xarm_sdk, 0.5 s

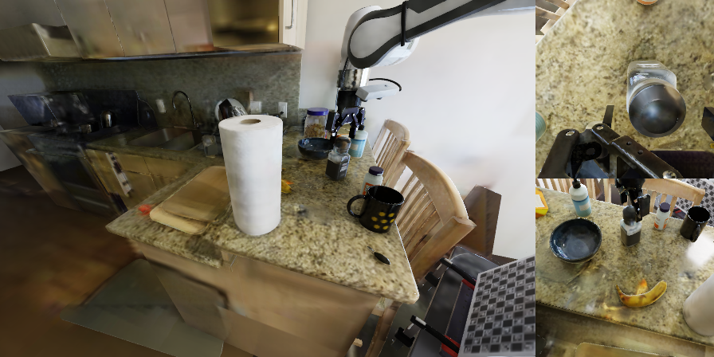R 595 -28 151, -4 0 -100, 19 98 0, 87. Camera 280 559 378, 67 -52 -53, -63 -78 -2
arm.set_servo_cartesian([594.6, -27.8, 151.1, -179.7, -2.1, 168.9])
arm.set_gripper_position(848)

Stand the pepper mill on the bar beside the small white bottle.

arm.set_servo_cartesian([596.1, -27.9, 130.7, -179.9, -0.5, 168.9])
arm.set_gripper_position(847)
